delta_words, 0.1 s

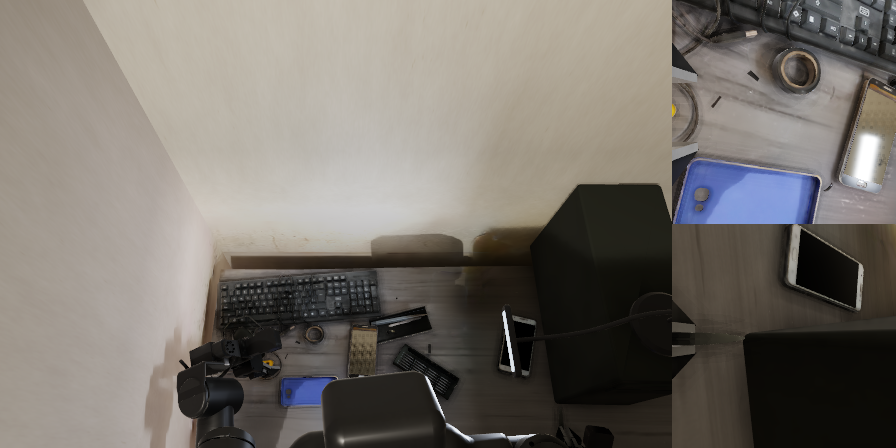R 503 1287 87, 10 75 66, 99 -1 -13, 9. L -187 1283 262, 47 87 13, 26 0 -97, 43. Camera 1336, -2 90 44, 100 2 0

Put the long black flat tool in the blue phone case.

R left 62 up 2 away 15 ccw 10 close 9 L right 0 open 1
